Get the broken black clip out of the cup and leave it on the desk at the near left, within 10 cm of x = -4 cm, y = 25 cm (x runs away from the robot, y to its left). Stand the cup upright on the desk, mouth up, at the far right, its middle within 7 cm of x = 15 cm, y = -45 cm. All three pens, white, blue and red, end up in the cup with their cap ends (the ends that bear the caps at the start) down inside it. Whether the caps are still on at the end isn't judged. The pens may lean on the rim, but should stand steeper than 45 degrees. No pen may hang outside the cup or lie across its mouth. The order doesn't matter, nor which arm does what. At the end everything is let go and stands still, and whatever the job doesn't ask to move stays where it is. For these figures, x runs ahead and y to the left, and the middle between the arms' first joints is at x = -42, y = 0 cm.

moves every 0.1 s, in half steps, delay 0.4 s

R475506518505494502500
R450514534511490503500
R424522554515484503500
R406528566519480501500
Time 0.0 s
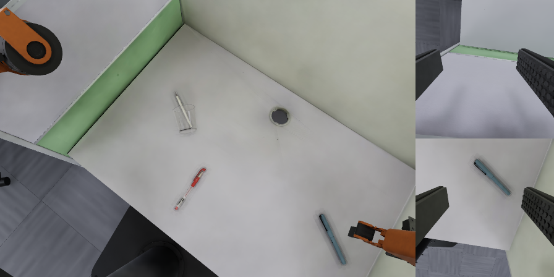C575 R584648235499600502590501456072e557628198 L387603327497600500547501588072e430580306

R398528568520478503500
R398528568520478503500
R398530568521480500500
R398530568521480500500
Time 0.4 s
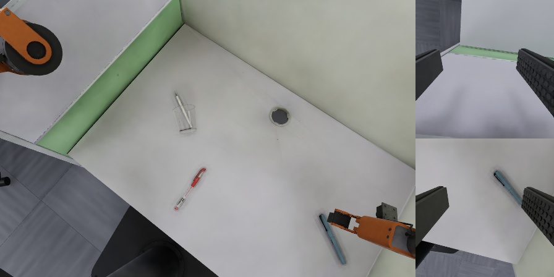C575 R572651245498599512594506465072e547630198 L387603327497600500547501588072e430580306

R400530567521480500500e446516458
R400528567520480499500e465516455
R399530565520478496500
R400530567521480498500
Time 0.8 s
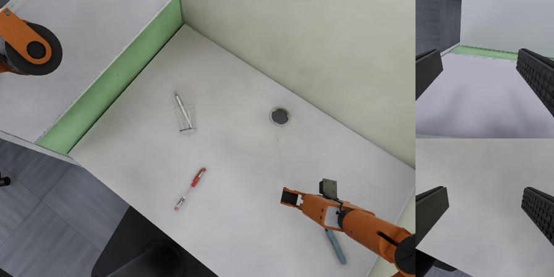C575 R550656261496596528598509483072e528633194 L387603327497600500547501588072e430580306

R402530566521482498500
R402530566520482496500e499512469
R399530565520482494500e515512476
R406532566520482491500
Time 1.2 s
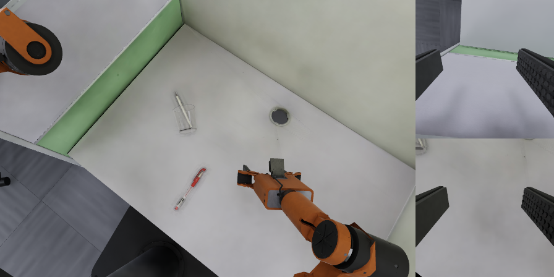C575 R528661277493590543600508500072e518636186 L387603327497600500547501588072e430580306

R406530566513488495500
R403528565506494499500
R419524552e500488543
R438518542e517488545
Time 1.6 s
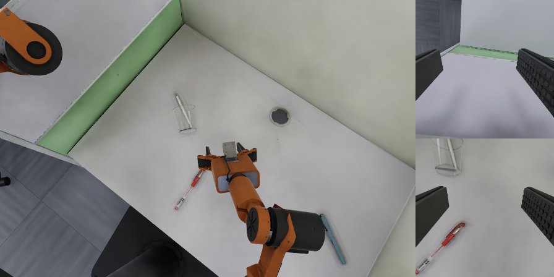C575 R509667291490584554599503514072e515638180 L387603327497600500547501588072e430580306

R474510523
R497504504
R503504496
R503504496
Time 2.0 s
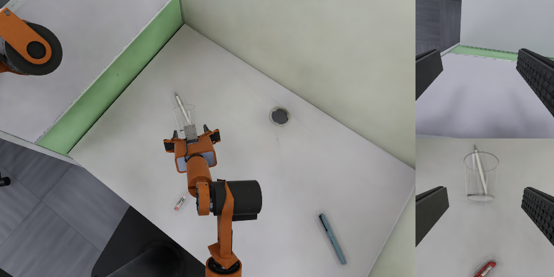C575 R486672305488580559598500520072e511636185 L387603327497600500547501588072e430580306

R503506496
R504506498
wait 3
R498518505
R497534511
R497550515
R497562520500502500500e534502516
R496566522e538500520
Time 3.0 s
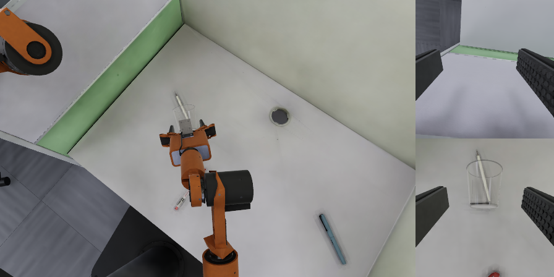C575 R485673308488580559598499521072e512635189 L387603327497600500547501588072e430580306

R498566526
R496554522
R497544520
R498528517e519494524
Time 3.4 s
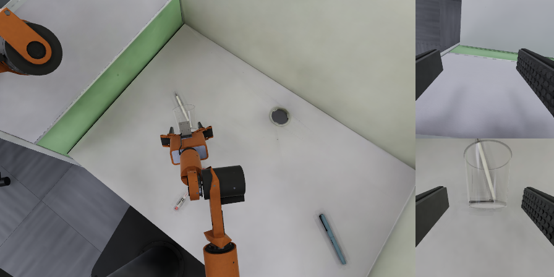C575 R483686311488580559598500520072e515635189 L387603327497600500547501588072e430580306

R499516512e523494522
R501506506499500498495
R501502502500502500495
R502502499500500500491
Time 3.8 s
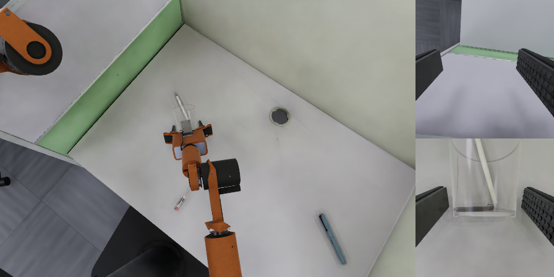C575 R482697315488580559598500520072e517634193 L387603327497600500547501588072e430580306

R502500499500500500491
R501500502500500500491
R500500500500500500491
R500500500500500500495
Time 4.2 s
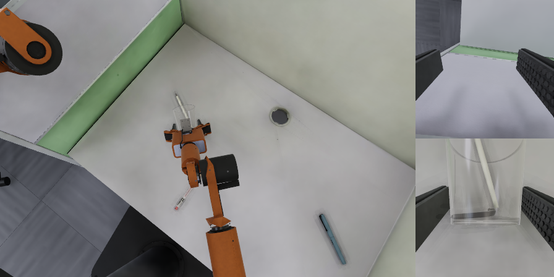C575 R482698317489580559598500519067e519633195 L387603327497600500547501588072e430580306

R500500500500500500495
R500498500500500500495
R500500500500500500505
hold
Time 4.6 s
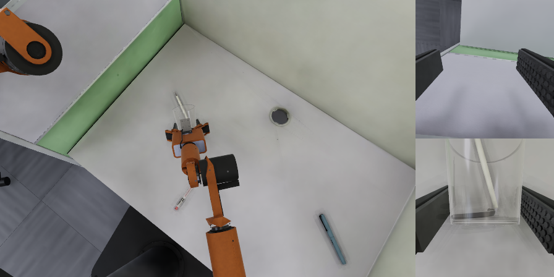C575 R482698317489580559598500519061e519633195 L387603327497600500547501588072e430580306

hold
R503494496493500499500
R503488494485500497500
R510486481485500497500
R518486466486500499500e525498509
R522490452492500498500e537514485
R528490446
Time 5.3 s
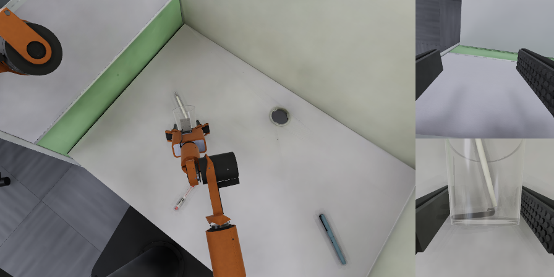C575 R483697316489582556598500519061e520633196 L387603327497600500547501588072e430580306

R529492444
R529496439
R517480448521500505500
R505464454541500510500
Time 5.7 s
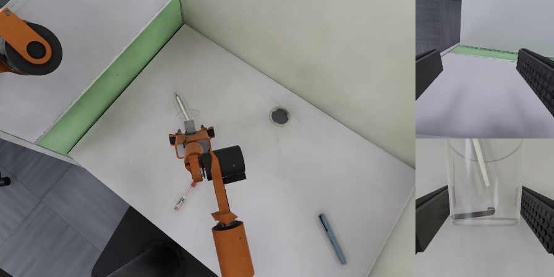C575 R486694310491586549598499519061e523632198 L387603327497600500547501588072e430580306

R496470463538500507500
R491474475530500505500
R495488487515500503500
R500500496
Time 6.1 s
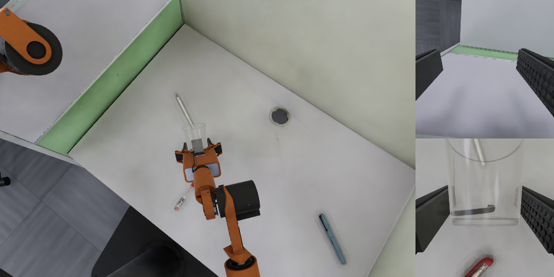C575 R491690299490583556598499519061e529639184 L387603327497600500547501588072e430580306

hold
hold
hold
R465500494492498520500
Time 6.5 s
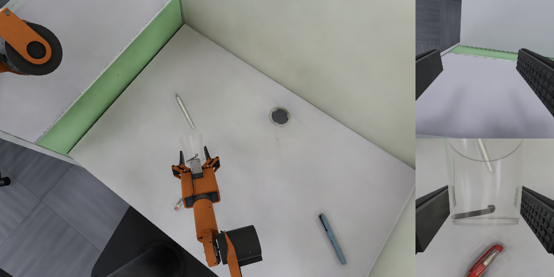C575 R489685292486568572598500520061e532644164 L387603327497600500547501588072e430580306

R430500488486496537500
R398498484475494552500
R372498477467492565500
R374500488461492562500
R383508497452492555500
R419506505445498534500
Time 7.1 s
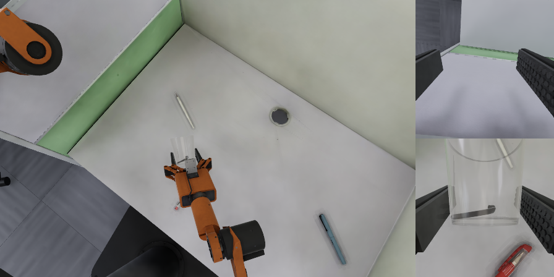C575 R478686290471570565596521521061e532643166 L387603327497600500547501588072e430580306

R455506508438502515500
R469500514451502506500
R476500510462500502500
R488498507480500501500
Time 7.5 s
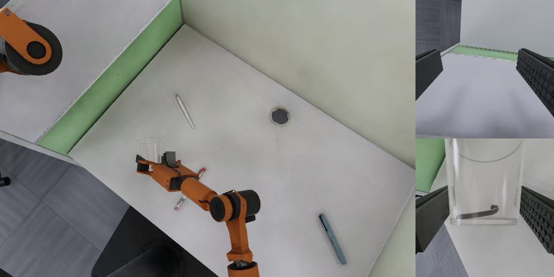C575 R454689287439569539577563509061e527640181 L387603327497600500547501588072e430580306

R496496505
hold
hold
hold
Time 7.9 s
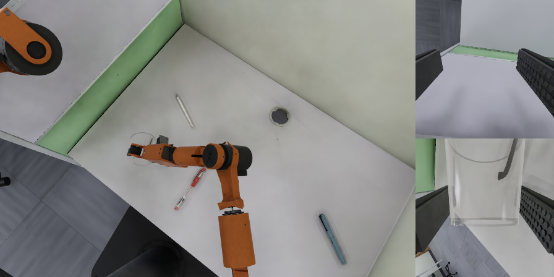C575 R448689289436575516574566486061e522630202 L387603327497600500547501588072e430580306

hold
R511474483
R521448464
R559448448502514478500
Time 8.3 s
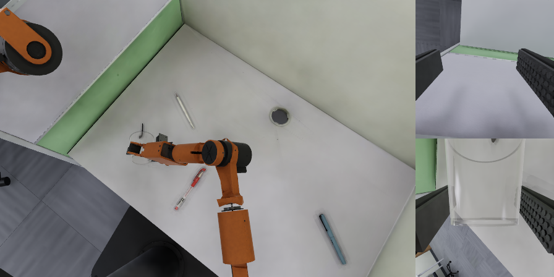C575 R448689290436575515574566485061e522630202 L387603327497600500547501588072e430580306

R594454438505526459500
R612476438509532450500e532528445
R621492442511538444500e525522453
R624510447513538443500
R624518452514540445500
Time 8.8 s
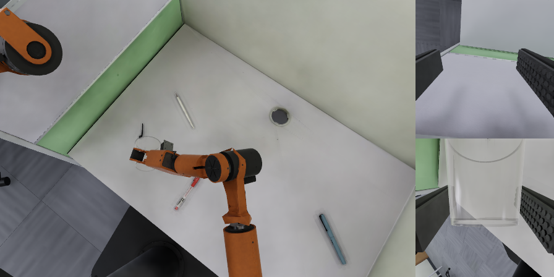C575 R457678282446581521579558479061e525634195 L387603327497600500547501588072e430580306

R622532453515540444500
R621542456517540443500
R604554461515530456500
R588562465513520468500e502516427
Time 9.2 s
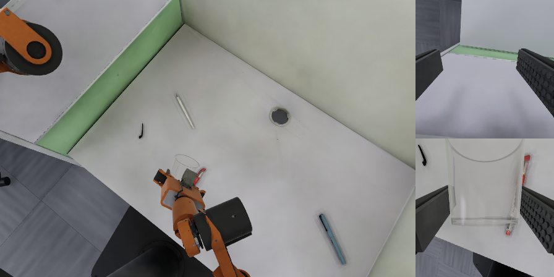C575 R483677270491592538586526457061e529639184 L387603327497600500547501588072e430580306

R561558474505510484500e501512434
R535552481
R520534491
R509522495
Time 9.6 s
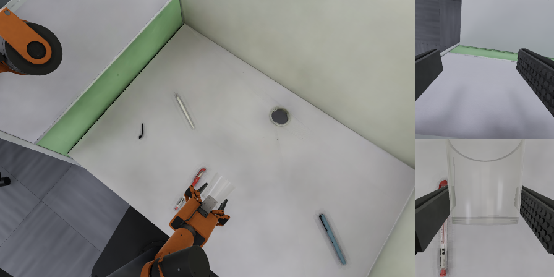C575 R507687261534582546577503436060e531643173 L387603327497600500547501588072e430580306

R504512498500500500514e485502481
R502504499500500500512e481502481
R499502498483502516510
R497502499467500531500
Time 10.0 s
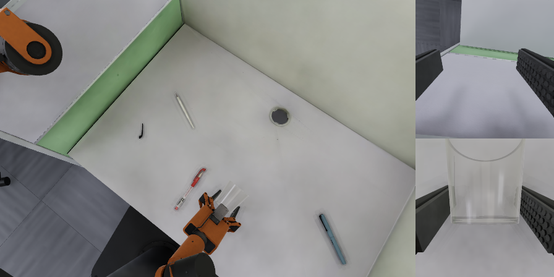C575 R515696258539580545575500434060e532644164 L387603327497600500547501588072e430580306

R501498502457502539500
R497500499451502544500
R496498500450502547500
R496496500448502548500
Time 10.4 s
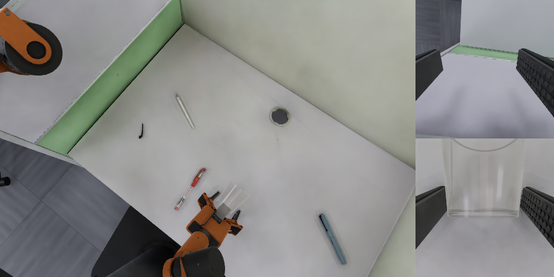C575 R515699256532587537575500434070e530644165 L387603327497600500547501588072e430580306

R496494502455500542500
R498494505462500536500
R500496504480502518495
R499496503496502505495
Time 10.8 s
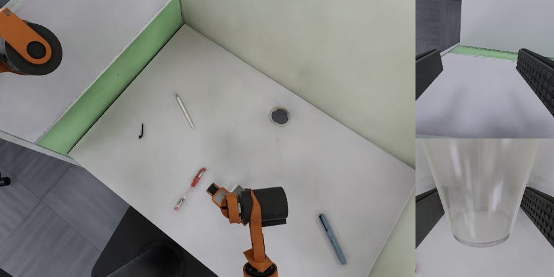C575 R514700255501600500575499434070e533639184 L387603327497600500547501588072e430580306

R498498501500500500495
R500500500500500500491
R500500500500500500491
R500500500500500500491
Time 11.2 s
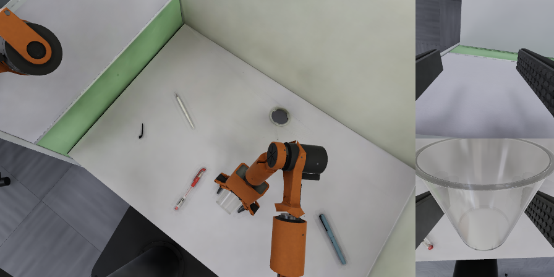C575 R515698257481596479575500433069e537632199 L387603327497600500547501588072e430580306

R500502500500500500495
R500500500500500500495
R500500500500500500495
R500500500500500500505
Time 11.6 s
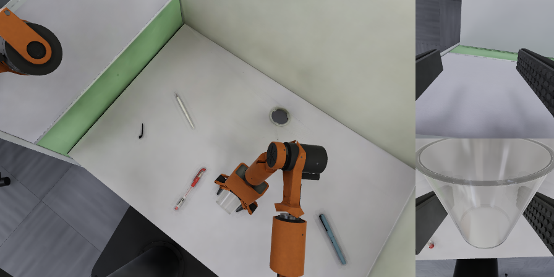C575 R514698257481596479575501433064e537632199 L387603327497600500547501588072e430580306

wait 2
R516472500
R533442503
R572436507501510477500
R605438514501520454500
R619452516505526441500
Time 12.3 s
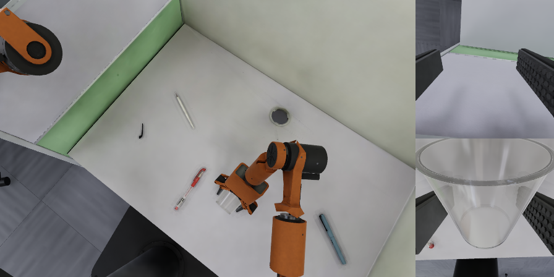C575 R515697256480596478575500434064e538632200 L387603327497600500547501588072e430580306

R625462517509530432500
R628474515513530432500
R630482514520528431500
R630490514525526432500
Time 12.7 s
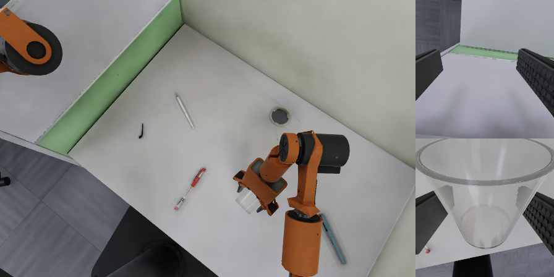C575 R532685258501598480565484426064e543629203 L387603327497600500547501588072e430580306

R628494515529524435500
R627502514533522435500e502522465
R629508513536518436500e498522462
R625520513537512442500
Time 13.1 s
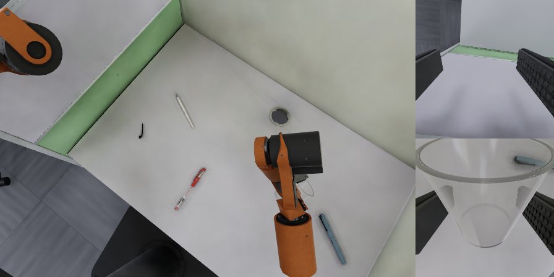C575 R560679261547587487532469410064e546629203 L387603327497600500547501588072e430580306

R623530514536508444500
R605540510519504467500
R586546508502500492500
R556542507
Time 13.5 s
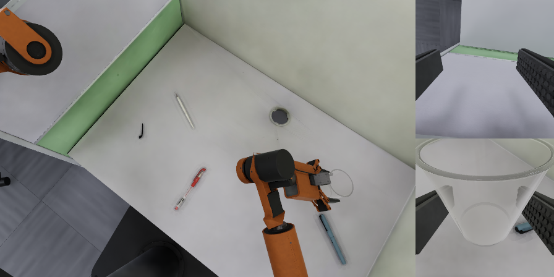C575 R588680265582558497504488401063e548632197 L387603327497600500547501588072e430580306

R530534505
R514526501
R508516502
R503508501500500500514
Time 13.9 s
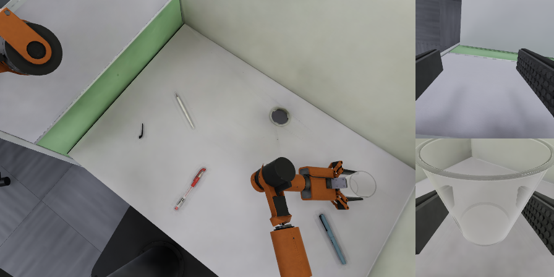C575 R609689267591541500500500400063e550633195 L387603327497600500547501588072e430580306

R500502500500500500509
R500500500500500500508
hold
hold
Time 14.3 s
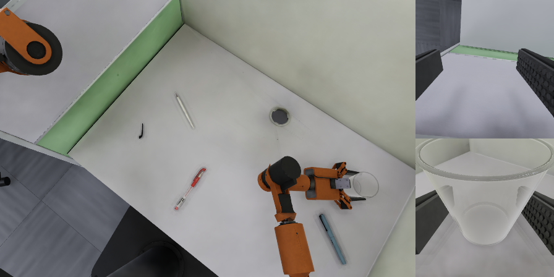C575 R613694267591541500500500400064e551632197 L387603327497600500547501588072e430580306

hold
hold
hold
hold
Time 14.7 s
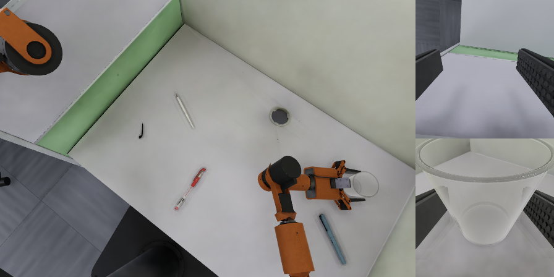C575 R613694267591541500500500400070e550632197 L387603327497600500547501588072e430580306

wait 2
R470488500
R442478502
R415466507
R397458507498498501500
R389460521487484514473
R389468534475474525473
R390478541469464530480
R389480548464456535500
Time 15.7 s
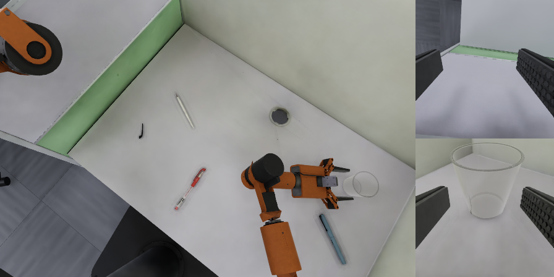C575 R599688268591541500500500400070e545633198 L387603327497600500547501588072e430580306

R392484553466452534500
R391488556470448532500
R391492556473446530500
R393492559478444530500
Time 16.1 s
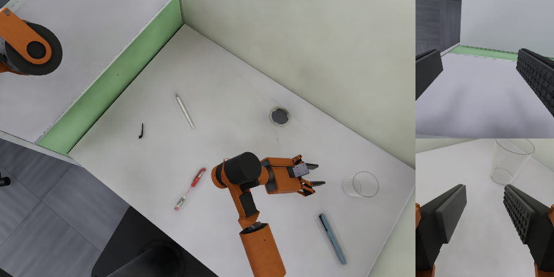C575 R574683275581558509525480405040e541633199 L387603327497600500547501588072e430580306

R393496559481440528500
R393498562485440526500e493484524
R394500561488438524500e493484524
R393502562490436524500
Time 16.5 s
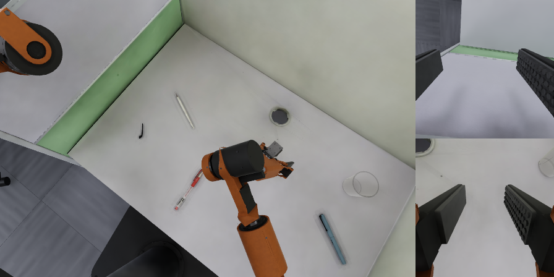C575 R550681287558579521566470431041e540629204 L387603327497600500547501588072e430580306

R394504561496436522500
R394506561501436522500
R396510560504438520500
R394512561508436519500
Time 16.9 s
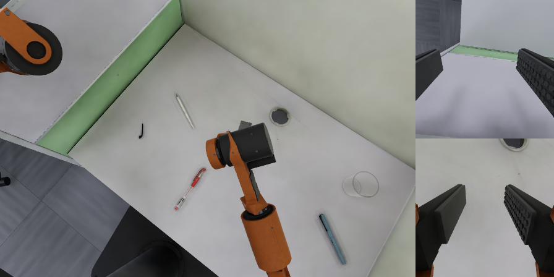C575 R526681301527591532595480475041e540626209 L387603327497600500547501588072e430580306

R395518558508450516500
R399524556508468511500
R415524545506484506500
R435524535
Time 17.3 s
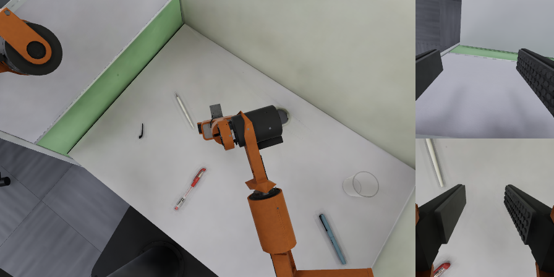C575 R503683314495592538597495526041e540622215 L387603327497600500547501588072e430580306

R464512517
R490500503
hold
hold
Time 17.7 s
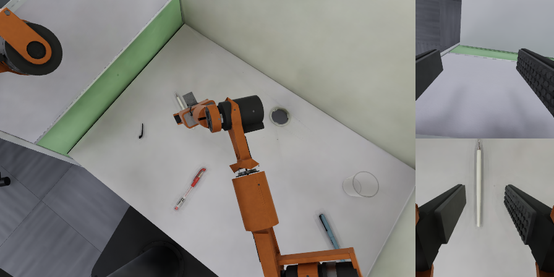C575 R484688325480590540589500545041e532617220 L387603327497600500547501588072e430580306

R507518496
R511534492
R509542491
R508546494
R504532498
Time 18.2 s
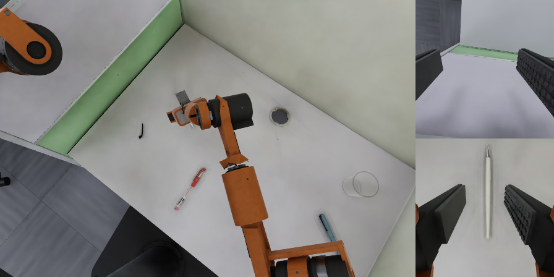C575 R480689326480590540589500545041e529615222 L387603327497600500547501588072e430580306

R499516498
R499506498500500500460
R500502500500498500460
R500500500500498500471
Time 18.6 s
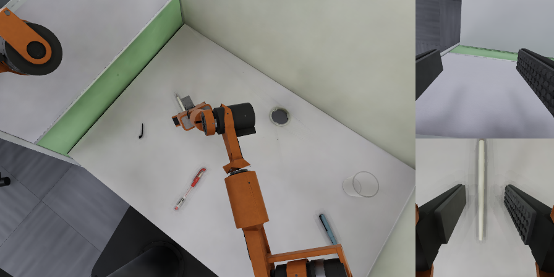C575 R483697326480589540589499545041e529617220 L387603327497600500547501588072e430580306

R500500500500500500490
hold
hold
hold
